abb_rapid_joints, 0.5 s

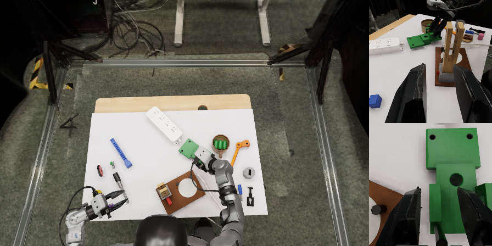R joints -39 -19 14 34 -5 27 44, 353 -106 79, 42 49 -76, 76 -65 -1, 37. L joints 23 51 18 -6 -39 -11 -67, 189 184 218, 47 -85 -25, -88 -48 0, 27. Camera 65 -42 1196, 38 0 -92, -3 -100 -1
T_ROB_R: MoveAbsJ [-38.6,-19.3,13.7,34.3,-5.3,26.7,44.3], vmax, fine, tool0;
T_ROB_R: g_MoveTo 36.7;
T_ROB_L: MoveAbsJ [23.3,51.1,17.5,-6.4,-39.3,-11.1,-66.9], vmax, fine, tool0;
T_ROB_L: g_MoveTo 26.8;

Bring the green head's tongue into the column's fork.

T_ROB_R: MoveAbsJ [-41.4,-16.9,14.3,42.7,-5.9,21.9,42.7], vmax, fine, tool0;
T_ROB_R: g_MoveTo 37.1;
T_ROB_L: g_MoveTo 26.5;
